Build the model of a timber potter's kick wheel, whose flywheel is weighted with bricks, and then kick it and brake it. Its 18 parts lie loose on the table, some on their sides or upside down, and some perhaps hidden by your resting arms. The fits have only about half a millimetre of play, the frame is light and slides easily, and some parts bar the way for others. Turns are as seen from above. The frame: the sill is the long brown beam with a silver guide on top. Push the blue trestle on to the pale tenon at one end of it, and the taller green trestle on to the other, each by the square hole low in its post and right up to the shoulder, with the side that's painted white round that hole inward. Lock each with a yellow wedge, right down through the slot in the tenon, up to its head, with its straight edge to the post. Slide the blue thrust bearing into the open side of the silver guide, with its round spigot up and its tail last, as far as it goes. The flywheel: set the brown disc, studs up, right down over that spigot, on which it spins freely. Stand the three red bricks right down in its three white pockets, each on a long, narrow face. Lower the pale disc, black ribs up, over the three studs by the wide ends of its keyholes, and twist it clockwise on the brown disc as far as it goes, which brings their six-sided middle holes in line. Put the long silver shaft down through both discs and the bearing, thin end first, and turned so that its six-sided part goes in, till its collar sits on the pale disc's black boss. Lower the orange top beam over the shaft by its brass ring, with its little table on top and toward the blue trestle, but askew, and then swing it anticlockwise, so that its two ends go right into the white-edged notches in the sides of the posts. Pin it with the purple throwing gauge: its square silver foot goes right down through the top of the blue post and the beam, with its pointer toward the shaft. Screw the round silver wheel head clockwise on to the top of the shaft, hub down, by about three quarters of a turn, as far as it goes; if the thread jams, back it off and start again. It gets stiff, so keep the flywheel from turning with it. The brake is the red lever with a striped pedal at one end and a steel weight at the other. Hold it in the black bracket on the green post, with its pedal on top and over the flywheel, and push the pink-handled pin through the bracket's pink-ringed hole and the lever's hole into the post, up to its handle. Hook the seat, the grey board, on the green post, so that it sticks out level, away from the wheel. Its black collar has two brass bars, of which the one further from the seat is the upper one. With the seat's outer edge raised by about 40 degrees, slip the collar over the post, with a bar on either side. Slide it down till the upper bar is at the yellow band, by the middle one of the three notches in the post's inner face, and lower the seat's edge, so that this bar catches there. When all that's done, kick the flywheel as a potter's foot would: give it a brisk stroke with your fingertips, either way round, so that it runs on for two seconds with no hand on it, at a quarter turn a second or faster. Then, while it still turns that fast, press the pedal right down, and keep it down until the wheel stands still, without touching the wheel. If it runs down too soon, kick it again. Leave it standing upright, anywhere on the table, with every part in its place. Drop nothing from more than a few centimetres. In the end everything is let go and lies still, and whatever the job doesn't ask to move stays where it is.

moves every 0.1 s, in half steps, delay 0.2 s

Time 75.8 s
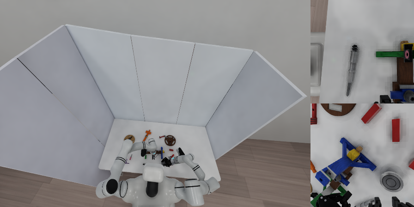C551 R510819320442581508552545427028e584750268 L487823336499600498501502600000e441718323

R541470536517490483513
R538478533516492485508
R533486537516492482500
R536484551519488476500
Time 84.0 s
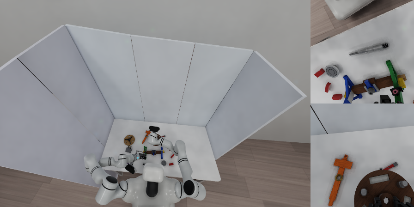C551 R492802369506594533598501480028e535723320 L468803334541585534415523547000e381724295

R471526444499496501490 L485502493497480486500
R482532445 L485504496499478484500
R491538442 L486504497500476483500e491532419
R494536445e500512494 L487506493499480484500
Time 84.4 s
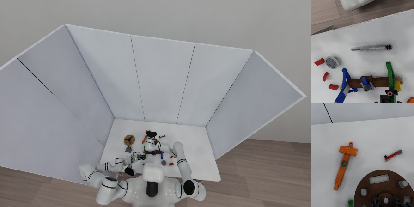C551 R487807358505594534598501481028e533726318 L465803334545580541412533534000e377728282

R498544458e500510494 L489506494500478483500
R502554465 L483508497500472480500
R500540477 L487508496497482486500
R493516487 L489510497499482484500e518520421
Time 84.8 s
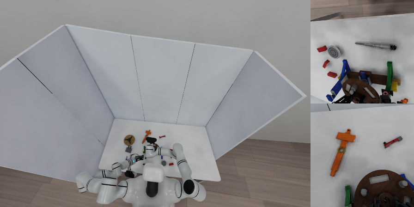C551 R487815350506594534598501481028e534729317 L462804333547575547412542521000e377733269

R494500500 L484512498500474477500e531526394
Re494482508 L482522490498466472500
Re493480510 L485518496500470472500
R494496503 L484520498502472473500
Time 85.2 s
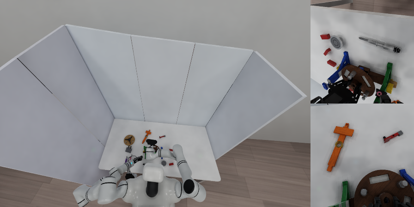C551 R487819347506594533598501482028e534732316 L459806332549568555416554507000e380737252

R494498503 L486520497502472473500
L489522497502472470500
L490524498502474470500
Re494482508 L492524500503476472500
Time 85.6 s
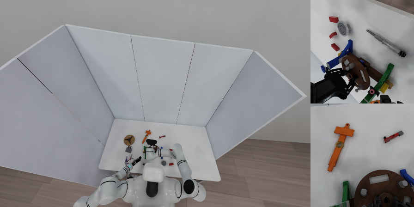C551 R487818348505594533598501482028e534729317 L456810332549556567431572490000e388739238

Re494480508 L494522503503480475500
R501496504 L496518501502484479500
L499512501502488484500
L500510503502492487500e503510514
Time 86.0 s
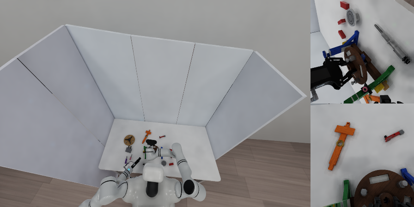C551 R487818347505594533598501482028e533728318 L454815332547546575447583483000e392742236

L500512503502492487500e501512518
L496512504502490487500
Re493484507 L499512501503490486500
Re493482507 L500506503502494490500
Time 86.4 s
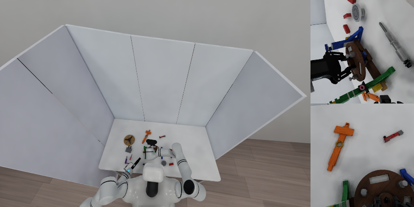C551 R487818348505594533598501482028e533727318 L454818332547542578455587481000e393744238

hold
hold
hold
hold
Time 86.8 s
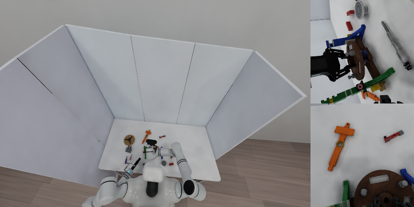C551 R487818348505594533598501482028e533726319 L454819332546539580460589480000e395746239

R500506500
R499512504
R501512504
R499512499
R500514497
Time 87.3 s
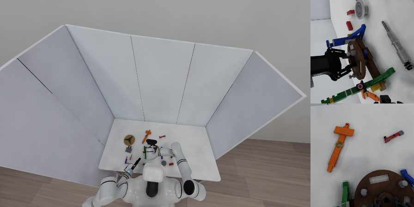C551 R487820348505594533598501482028e533726318 L454819332546539580460589480000e395746239

R500510497e492494500
R500504497e491492503
hold
hold
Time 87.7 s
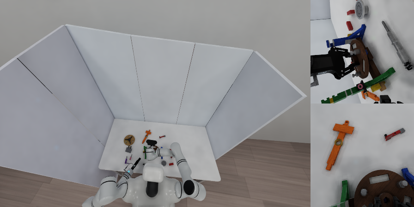C551 R487821348505594533598501482028e532726318 L454819332546539580460589480000e395746239

R500506503
R500512503
R500514500
R499510496
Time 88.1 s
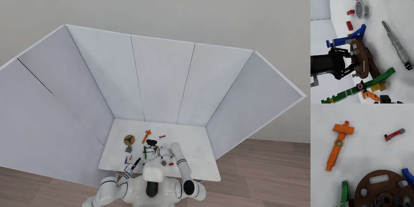C551 R487822349505594533598501482028e532726318 L454819332546539580460589480000e395746239

R500506497
hold
hold
hold
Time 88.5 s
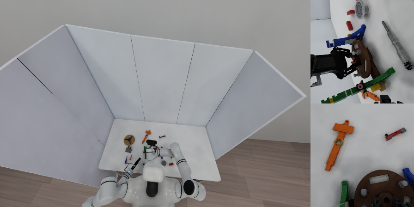C551 R487823349505594533598501482028e532726318 L454819332546539580460589480000e395746239

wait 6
R499500499501500499514
R499500499499500499509
R497468486499500499507
R498436475
R522422473499512504491
R553426471494528506491
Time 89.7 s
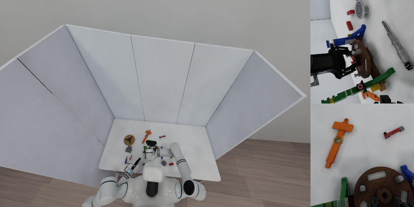C551 R486820345506594532598500482036e532725319 L454819332546539580460589480000e395746239

R572450477493530504494e559470518
R571472484494524503500e564478511
R569482488496520501500
R568490490496520501500
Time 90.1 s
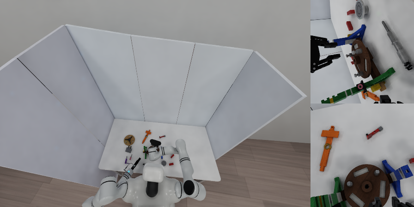C551 R497807338507596526593503465027e542719322 L454819332546539580460589480000e395746239

R572498491496520501500
R569502494496520501500
R568508495496520501500
R569514497497522503500
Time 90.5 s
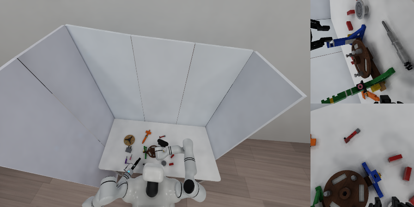C551 R511807335509597522588503452027e555718321 L454819332546539580460589480000e395746239

R565516498497520503500
R564526502496520501500
R561532505496522501500
R555530505496522501500
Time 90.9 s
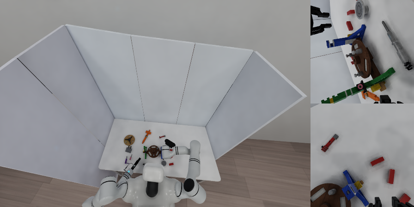C551 R522810334510598518581503442027e565719318 L454819332546539580460589480000e395746239

R535518505497512500500
R520520506499508499500
R513524507500510500500
R511524506499508501500
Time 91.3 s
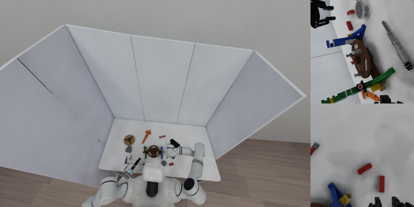C551 R531816335511598514573501432027e572722315 L454819332546539580460589480000e395746239

R507520504499506501500
R507516504500506500500
R506514503
R506512503500504500500
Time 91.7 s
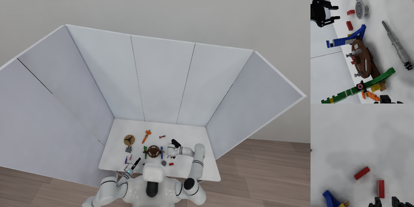C551 R533821336511599512570501428027e572724314 L454819332546539580460589480000e395746239

R504512504497504500500
R504512504497504500500
R501506501
hold
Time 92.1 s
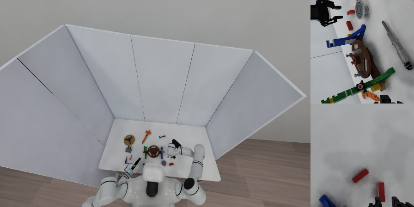C551 R534824337512599511568500426027e572725313 L454819332546539580460589480000e395746239

hold
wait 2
R503516503
R504530504
R504532501
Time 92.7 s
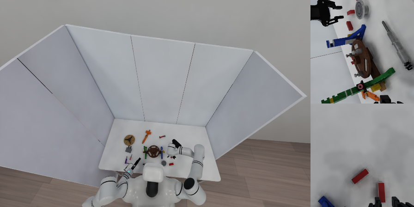C551 R534825337512599511567500426027e572726313 L454819332546539580460589480000e395746239

R500524503
R500512500
R500512500
R501514501
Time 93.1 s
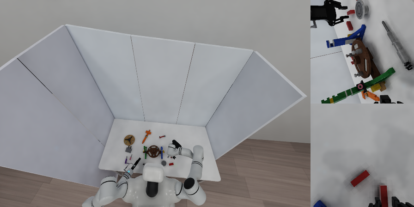C551 R535830338512599511567500426027e571729312 L454819332546539580460589480000e395746239

R501514501
R501514501
R501516501
R501510501
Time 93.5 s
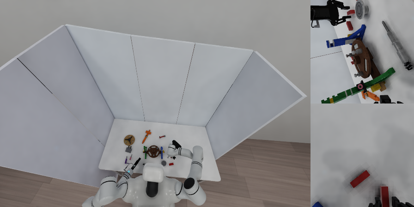C551 R535832338512599511567500426027e570730312 L454819332546539580460589480000e395746239

R501504501501500501490
R501504501501500501490
R503502500501502499477
R504500501501502499481
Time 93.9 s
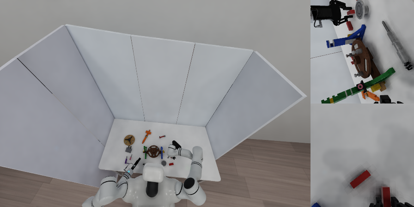C551 R535835338511599511567501426019e570731311 L454819332546539580460589480000e395746239

R501500501500500500487
R501500501500500500487
R500500500500500500487
hold
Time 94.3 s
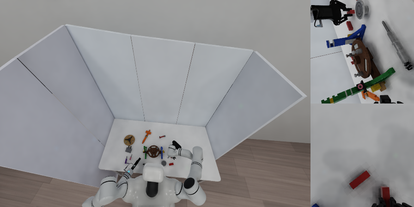C551 R535835338511599511567501426014e571730311 L454819332546539580460589480000e395746239

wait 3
R497470500 L510492519494496494500
R493440501500498500490 L521484538489492486500
R497452508 L517486529493496487500
R486458505501492499490 L507498507
R469450497501486499490 L499504499
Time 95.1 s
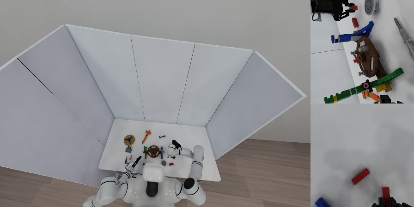C551 R534827338511599511568501426014e571727313 L457816338546539580468591475000e395747240

R465452501501486501490 L497504497
R463456497501486499490 L497504497
R453454492500484497490 L499504499
R452462494500484500490 L499502499
